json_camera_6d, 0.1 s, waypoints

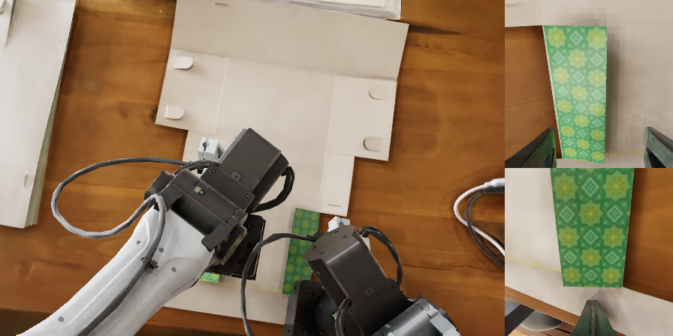R 51 167 918, -45 10 89, 88 23 42, 0. L -40 93 915, 4 21 98, 98 16 -7, 57. Camera 951, 0 -19 -98
{"right": {"position": [0.051, 0.167, 0.918], "rotation": [0.162, -0.968, 0.189, 0.879, 0.229, 0.419], "gripper": 0.000}, "left": {"position": [-0.040, 0.093, 0.915], "rotation": [0.175, -0.963, 0.203, 0.984, 0.163, -0.074], "gripper": 0.057}}

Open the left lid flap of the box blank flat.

{"right": {"position": [0.059, 0.175, 0.927], "rotation": [0.162, -0.965, 0.204, 0.899, 0.230, 0.372], "gripper": 0.000}, "left": {"position": [-0.052, 0.092, 0.922], "rotation": [0.157, -0.968, 0.196, 0.985, 0.168, 0.038], "gripper": 0.058}}
